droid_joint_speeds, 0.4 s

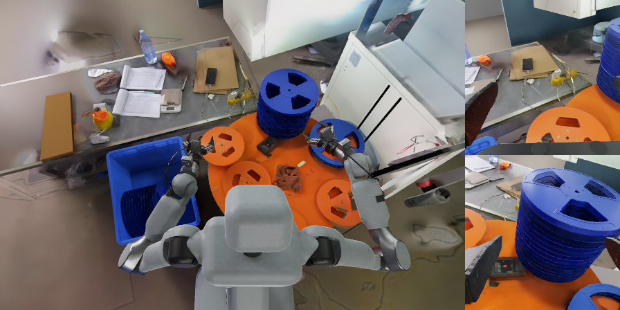R joints -66 29 41 109 43 -29 -25, 575 -313 373, 83 40 -38, 50 -84 22, 94. L joints 65 -48 -21 -132 -51 34 -28, 539 210 370, 95 -15 -26, -15 -99 0, 100. Camera -136 49 1463, 46 1 -89, 1 -100 -1

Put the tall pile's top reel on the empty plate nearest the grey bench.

[1.75, -0.08, -1.49, -0.74, -0.90, 0.11, -1.09, 0.20, 0.00, 0.00, 0.00, 0.00, 0.00, 0.00, 0.00, 0.00]
